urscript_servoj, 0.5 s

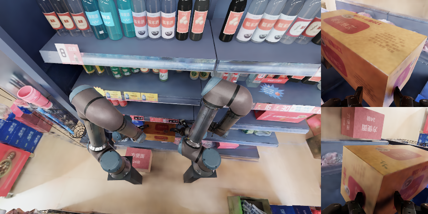R joints 57 -58 145 2 45 -204, 301 -111 -404, 41 58 -70, -2 77 63, 55. L joints 48 -73 148 -36 96 126, 344 136 -403, 51 -59 -62, 3 74 -68, 54. Camera -196 -11 729, 55 1 -83, -2 -100 -2
servoj([1.0030, -1.0206, 2.5363, 0.0308, 0.7850, -3.5588]) # right
rq_move(95) # right
servoj([0.8461, -1.2660, 2.5885, -0.6343, 1.6782, 2.1950]) # left
rq_move(97) # left

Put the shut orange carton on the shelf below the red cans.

servoj([0.9576, -1.0120, 2.5384, 0.0756, 0.7796, -3.6287]) # right
rq_move(98) # right
servoj([0.7969, -1.2835, 2.5840, -0.6295, 1.6474, 2.1643]) # left
rq_move(98) # left
